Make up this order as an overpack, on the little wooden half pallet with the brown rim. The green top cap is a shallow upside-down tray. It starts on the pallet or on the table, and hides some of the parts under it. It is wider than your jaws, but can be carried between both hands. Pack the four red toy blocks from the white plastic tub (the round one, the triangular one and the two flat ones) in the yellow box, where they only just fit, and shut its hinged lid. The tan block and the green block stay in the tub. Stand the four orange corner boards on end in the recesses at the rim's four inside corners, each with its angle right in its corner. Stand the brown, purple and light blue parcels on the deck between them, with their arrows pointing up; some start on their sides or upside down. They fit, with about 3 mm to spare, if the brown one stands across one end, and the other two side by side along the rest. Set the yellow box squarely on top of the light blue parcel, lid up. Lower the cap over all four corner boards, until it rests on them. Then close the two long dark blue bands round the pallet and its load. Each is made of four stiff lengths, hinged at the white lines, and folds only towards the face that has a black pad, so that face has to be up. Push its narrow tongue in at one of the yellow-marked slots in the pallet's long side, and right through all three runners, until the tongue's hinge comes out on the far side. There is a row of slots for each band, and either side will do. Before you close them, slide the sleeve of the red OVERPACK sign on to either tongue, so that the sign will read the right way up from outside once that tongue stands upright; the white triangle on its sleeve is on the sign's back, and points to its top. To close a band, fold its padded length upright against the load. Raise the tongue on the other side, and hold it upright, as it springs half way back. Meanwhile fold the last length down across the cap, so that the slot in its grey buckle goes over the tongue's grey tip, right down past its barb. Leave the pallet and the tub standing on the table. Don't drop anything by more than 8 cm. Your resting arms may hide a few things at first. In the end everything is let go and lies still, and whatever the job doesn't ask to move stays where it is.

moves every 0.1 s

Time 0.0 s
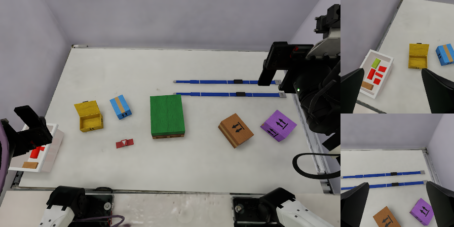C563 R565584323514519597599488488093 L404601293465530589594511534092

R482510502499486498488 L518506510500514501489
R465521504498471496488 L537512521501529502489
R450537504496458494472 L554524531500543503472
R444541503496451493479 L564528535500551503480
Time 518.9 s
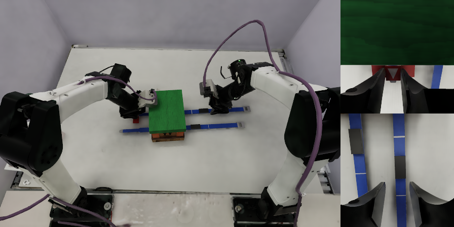C563 R538671337438578496493500600039 L462673334545589506507503400023

R484518505501501501500
R485513504
R487510504502499501500
R491506505502500500495
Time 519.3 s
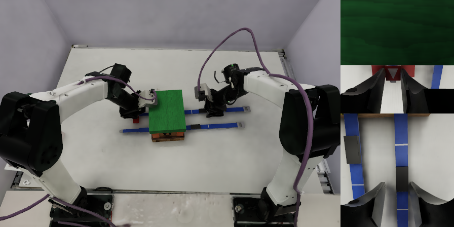C563 R534675337438578494492501600038 L462673334545589506507503400023

R494503505502501500495
R496500506502501500490
R497498505502502501490
R497498504502502501490
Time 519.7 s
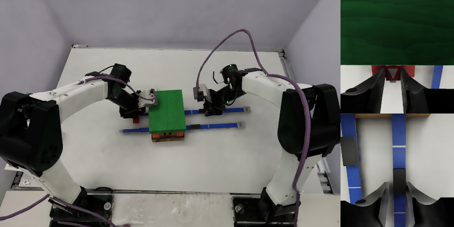C563 R534676338438578495492500600026 L462673334545589506507503400023

R497498503501501501490
R498498502500501500490
R498497501500501500490
R498497501500500500490
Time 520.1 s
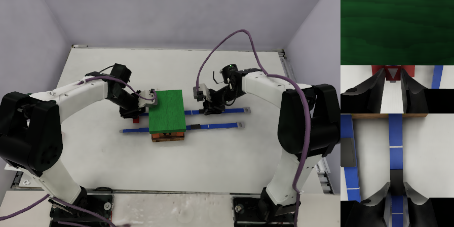C563 R534676338438578496493499600019 L462673334545589506507503400023

R498497501500500500495
R498497501501500500495
R499497501501500500495
R498497501501500501505
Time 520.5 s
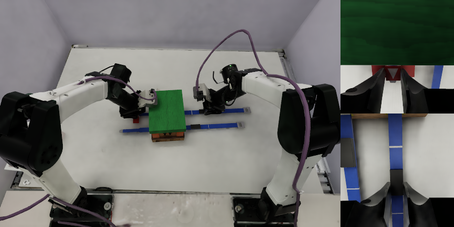C563 R534676338438578496493500600019 L462673334545589506507503400023

R497497501
R496497501
R490496502
R485495503501500501500
R479493505502500502500
R477490508504500502500
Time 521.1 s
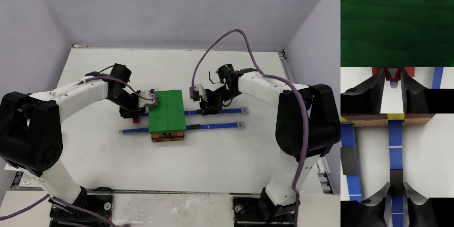C563 R530676338439579496493500600019 L462673334545589506507503400023

R478490510504501503500
R480489512505501503500
R481490511505500503500
R482491511505500503500
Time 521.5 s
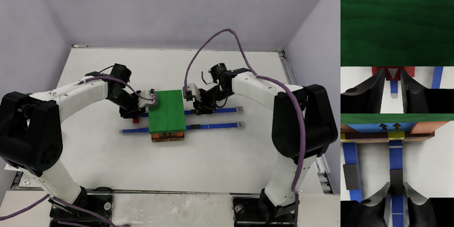C563 R525675337439579496493500600019 L462673334545589506507503400023

R485492511505500503500
R491495509504500503500
R495497508503500503500
R498499506502500502500
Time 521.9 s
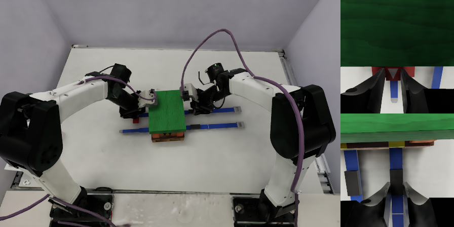C563 R522675337439579496493500600019 L462673334545589506507503400023

R499501504
R500503502501500502500
R500503502
R500503502
R500503502
R500503502
R500502501
hold
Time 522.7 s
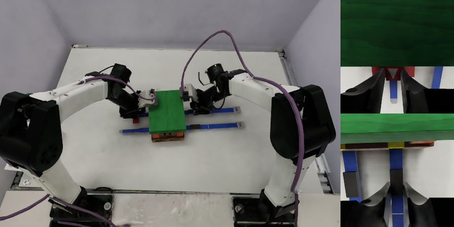C563 R522675337439579497493499600019 L462673334545589506507503400023

hold
hold
hold
hold
R499500500500499501517 L500500500500501500515
